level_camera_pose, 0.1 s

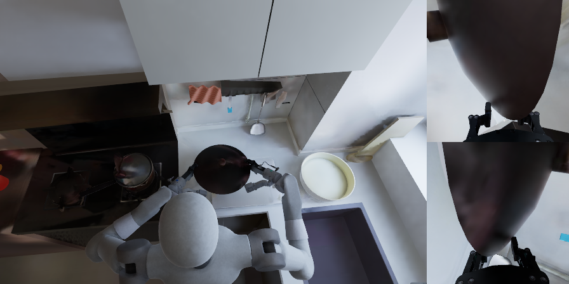R 176 1150 567, -57 51 64, -39 -86 33, 36. L -124 1144 536, 42 50 76, -32 86 -40, 36. Camera 1224, -1 85 53, 100 2 0
R544788392443551564461414533036 L469786384542550576468586460036

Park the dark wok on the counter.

R535784397436548560460412527030 L466783384539547579471588461030
